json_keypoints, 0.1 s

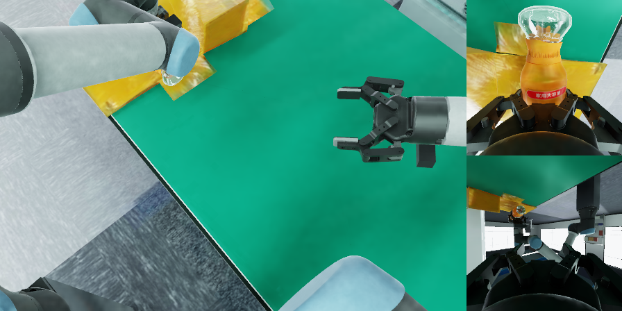R 612 89 256, -56 80 -21, -82 -58 0, 85. L 553 582 58, 0 22 -98, -100 -1 0, 78. Camera 249 -26 841, 30 30 -91, 71 -71 0
{"right": {"points": [679.9, -6.8, 280.5, 655.1, 119.5, 256.0, 569.4, 59.0, 255.7]}, "left": {"points": [553.2, 555.7, 175.0, 503.6, 581.5, 58.0, 602.0, 582.3, 57.8]}}

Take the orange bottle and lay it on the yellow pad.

{"right": {"points": [680.0, -6.7, 280.5, 655.2, 119.5, 256.0, 569.4, 59.0, 255.7]}, "left": {"points": [552.1, 566.4, 148.7, 521.7, 592.9, 31.8, 581.0, 593.1, 31.5]}}
